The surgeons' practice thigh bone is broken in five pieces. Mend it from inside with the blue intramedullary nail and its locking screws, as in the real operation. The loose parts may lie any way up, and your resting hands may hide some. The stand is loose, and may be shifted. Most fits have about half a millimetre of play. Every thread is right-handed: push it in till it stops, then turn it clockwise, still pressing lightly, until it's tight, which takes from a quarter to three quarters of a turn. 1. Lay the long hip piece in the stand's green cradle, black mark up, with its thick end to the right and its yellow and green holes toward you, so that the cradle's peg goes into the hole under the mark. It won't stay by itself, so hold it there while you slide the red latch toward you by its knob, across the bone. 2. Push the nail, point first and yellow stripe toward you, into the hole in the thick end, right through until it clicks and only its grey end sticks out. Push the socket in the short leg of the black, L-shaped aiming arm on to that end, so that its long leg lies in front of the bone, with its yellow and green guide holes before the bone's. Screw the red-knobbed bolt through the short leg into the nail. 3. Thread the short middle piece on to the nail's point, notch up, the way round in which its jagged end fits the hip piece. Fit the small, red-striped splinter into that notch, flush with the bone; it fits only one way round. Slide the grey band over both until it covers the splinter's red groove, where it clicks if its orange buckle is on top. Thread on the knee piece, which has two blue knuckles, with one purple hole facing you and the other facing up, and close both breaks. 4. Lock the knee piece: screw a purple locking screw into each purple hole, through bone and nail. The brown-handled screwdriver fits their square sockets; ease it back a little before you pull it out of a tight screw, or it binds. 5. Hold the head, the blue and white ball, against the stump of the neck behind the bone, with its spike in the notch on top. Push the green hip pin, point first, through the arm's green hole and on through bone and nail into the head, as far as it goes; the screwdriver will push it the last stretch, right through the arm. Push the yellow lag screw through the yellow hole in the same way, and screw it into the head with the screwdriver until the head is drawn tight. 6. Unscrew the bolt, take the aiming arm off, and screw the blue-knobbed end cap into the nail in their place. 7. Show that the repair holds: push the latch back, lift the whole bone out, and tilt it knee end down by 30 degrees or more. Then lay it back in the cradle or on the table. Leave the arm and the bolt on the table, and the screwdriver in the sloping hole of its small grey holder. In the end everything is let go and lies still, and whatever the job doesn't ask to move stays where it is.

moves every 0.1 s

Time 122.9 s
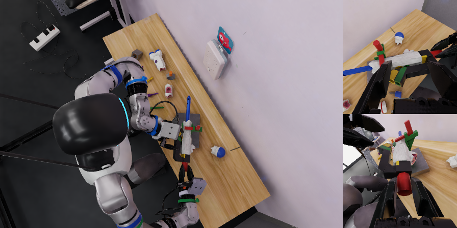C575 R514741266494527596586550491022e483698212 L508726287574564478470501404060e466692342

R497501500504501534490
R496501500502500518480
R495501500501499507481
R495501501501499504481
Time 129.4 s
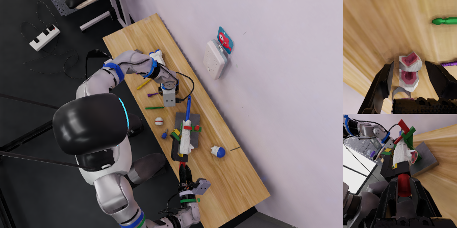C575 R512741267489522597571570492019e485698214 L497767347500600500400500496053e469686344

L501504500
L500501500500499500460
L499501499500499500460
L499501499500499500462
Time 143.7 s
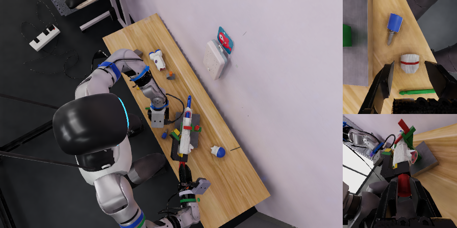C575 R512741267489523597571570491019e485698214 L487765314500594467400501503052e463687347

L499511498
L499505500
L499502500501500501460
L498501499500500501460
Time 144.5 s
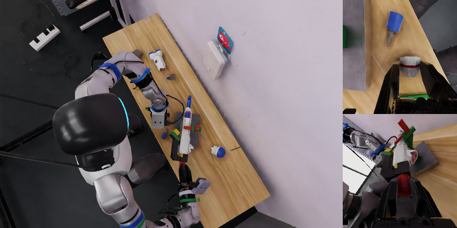C575 R512741267489523597571570491019e485698214 L487767314500594467400501503031e464689345

hold
hold
hold
hold
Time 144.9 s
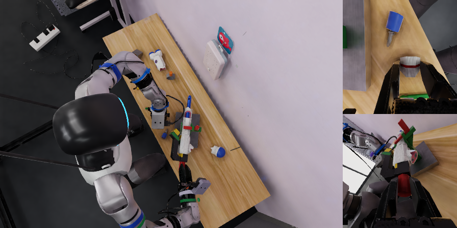C575 R512741267489523597571570491019e485698214 L487767314500595468400501503031e464688346

L499489499
L500477499
L509456497498502500490
L519442497
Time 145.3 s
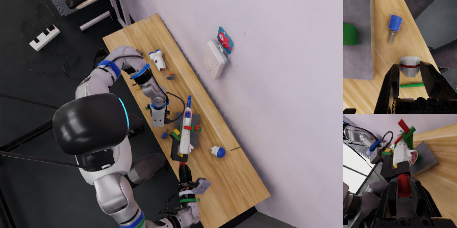C575 R512741267489523597571570491019e485698214 L488758316499595470400500504031e464683348

L530436493496503500490
L535437494497503501490
L544441494496504501490
L549444496496503501490
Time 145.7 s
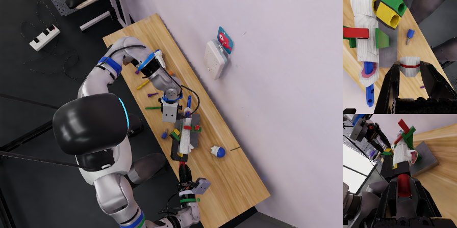C575 R512741267489523597571570491019e485698214 L500738314495595468400498509031e470673348

L555463497496503501490
L557480498496503500490
L540496501497501499490e521514478
L524502504499500497490
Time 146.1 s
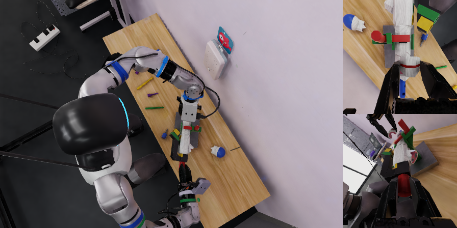C575 R512741267489523597571570491019e485698214 L514734313490593465401494513031e479674341

L512502505500499496490
L508501501500500496490
L507498500499500497490
L507496499499500497490
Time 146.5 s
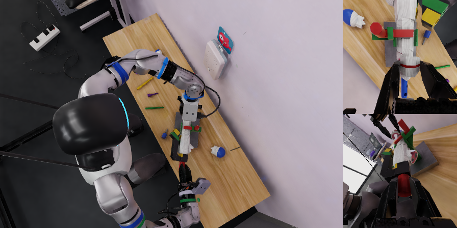C575 R512741267489523597571570491019e485698214 L515736313491593465401495513031e479676340

L507495499
L506495500
L506495500
L506494499
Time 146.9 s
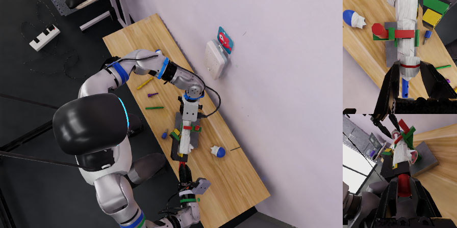C575 R512741267489523597571570491019e485698214 L515736313491593465401496513031e479676340

L505495500
L504496500
L503497500
L502498501
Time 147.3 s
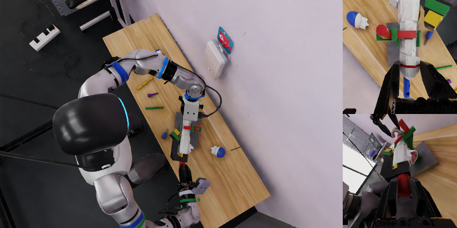C575 R512741267489523597571570491019e485698214 L516735313493593464401497513031e479675340

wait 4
L500502502501500500490
L501504504502500500490
L501505505503500500490
L500506504504501500490
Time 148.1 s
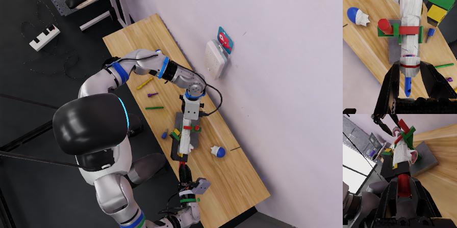C575 R512741267489523597571570491019e485698214 L517735315494594466401498512031e479675340

L499505502
L499504501
L499505500
L499508500
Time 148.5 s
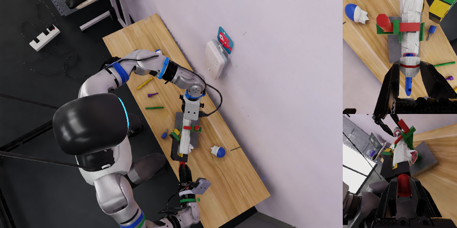C575 R512741267489523597571570491019e485698214 L518736315494595468401498513031e479676339

L498510499
L497511499
L496511500
L496510499
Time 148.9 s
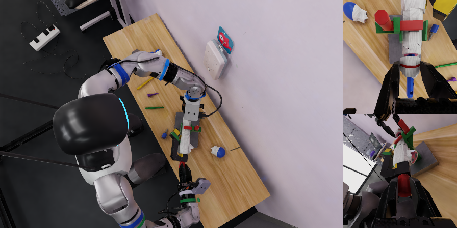C575 R512741267489523597571570491019e485698214 L518739315495595468401499513031e480677338

L496510500
L496510499
L495510500
L495512500
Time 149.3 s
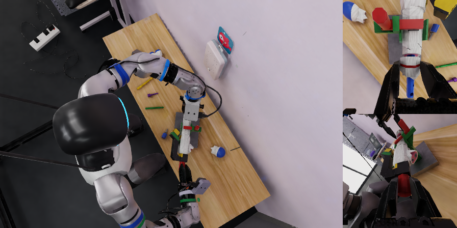C575 R512741267489523597571570491019e485698214 L518739315494595468401499514031e480678338

L495511500
L495511500
L495511500
L495511500
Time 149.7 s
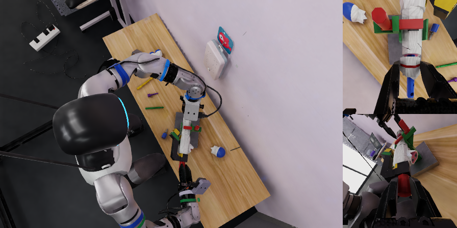C575 R512741267489523597571570492019e485698214 L518739315494594468401499515031e480678338

L495510500
L495510499
L495510499
L495510499
L495510499
L495510499
L495510499
L495510499
L495510499
L496506499
L497503500
L498499500
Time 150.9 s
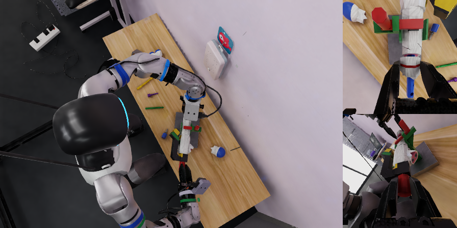C575 R512741267489523597571570492019e485698214 L518739315494595468401499514031e480678338

L499496501
L499492501500500500490
L500490499
L499494497
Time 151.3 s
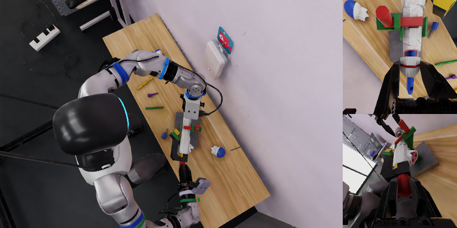C575 R512741267489523597571570492019e485698214 L518737317495595469401499514031e480676339

L499498497
L498500498
L499500498
L499500498
L499500498
L499500497
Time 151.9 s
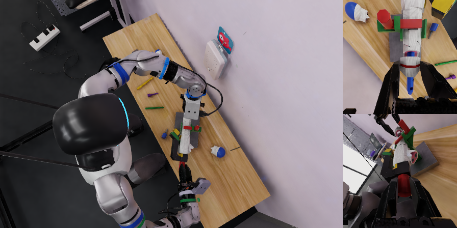C575 R512741267489523597571570492019e485698214 L518737316495595469401499514031e480676339

hold
hold
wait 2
L498500499
L497500498499499501490
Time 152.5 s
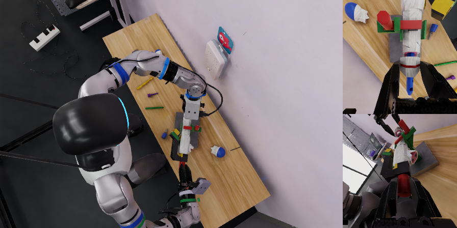C575 R512741267489523597571570492019e485698214 L518737316494595469401498514031e480676339

L496500497
L497500499498498502490
L497500499
hold
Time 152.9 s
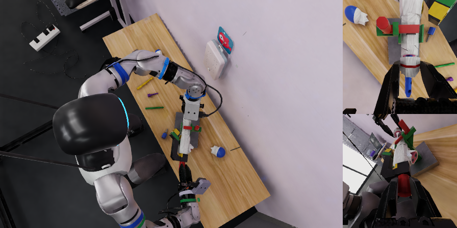C575 R512741267489523597571570492019e485698214 L517736315493594467401497513031e479676339

L498504500
L498507501
L499509501
L499510501
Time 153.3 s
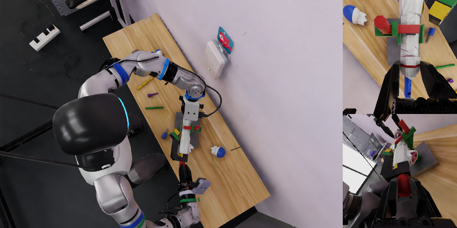C575 R512741267489523597571570492019e485698214 L517738314493594466401497512031e479677339

L499510501
L498509502
L497509502
L497509503
